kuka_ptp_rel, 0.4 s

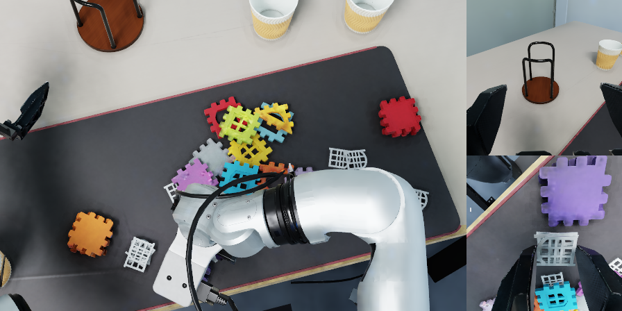R joints -102 -32 98 -10 16 31 65, 236 -3 52, -2 -1 -100, 61 80 -2, 30. L joints -63 37 7 54 -14 10 -58, 460 193 185, 77 -62 -15, -63 -78 0, 82. Camera 58 1 929, 32 -6 -95, -19 -98 0

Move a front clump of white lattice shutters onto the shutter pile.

R: PTP_REL {A1 -0.78, A2 12.07, A3 -1.38, A4 14.34, A5 -0.29, A6 -3.86, A7 3.18}
R: GRIP(26.3)
